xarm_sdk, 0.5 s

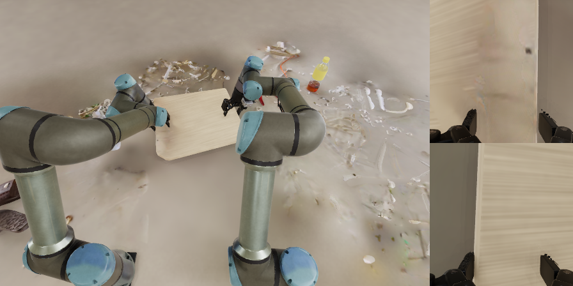R 726 -137 57, -9 25 -96, -34 90 27, 73. L 638 211 51, 3 -31 -95, -13 94 -32, 71. Camera -93 -43 1004, 56 -1 -83, 1 -100 2
right.set_servo_cartesian([725.8, -136.5, 57.3, 164.5, 0.5, -159.3])
right.set_gripper_position(706)
left.set_servo_cartesian([637.6, 211.0, 51.5, -161.6, -0.9, -172.5])
left.set_gripper_position(690)

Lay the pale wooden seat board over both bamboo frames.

right.set_servo_cartesian([727.2, -144.2, 49.3, 164.3, 0.0, -159.3])
right.set_gripper_position(696)
left.set_servo_cartesian([635.0, 219.5, 44.1, -161.2, -1.0, -172.5])
left.set_gripper_position(688)
